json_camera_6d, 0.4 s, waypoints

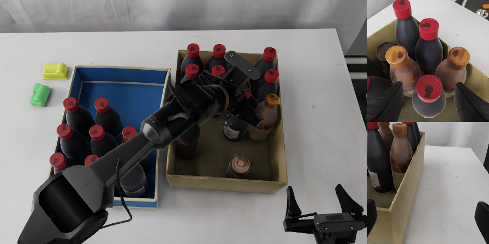R 283 152 711, -4 -74 67, 100 -5 1, 100. L 136 -61 752, 53 -13 84, 67 67 -32, 54. Camera 865, 1 -46 -89
{"right": {"position": [0.283, 0.152, 0.711], "rotation": [-0.021, -0.668, -0.743, 0.999, -0.046, 0.014], "gripper": 0.100}, "left": {"position": [0.136, -0.061, 0.752], "rotation": [0.517, -0.736, -0.437, 0.673, 0.665, -0.324], "gripper": 0.054}}

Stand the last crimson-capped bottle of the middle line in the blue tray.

{"right": {"position": [0.284, 0.152, 0.711], "rotation": [-0.021, -0.668, -0.743, 0.999, -0.046, 0.014], "gripper": 0.100}, "left": {"position": [0.144, -0.056, 0.783], "rotation": [0.513, -0.740, -0.435, 0.676, 0.661, -0.328], "gripper": 0.054}}
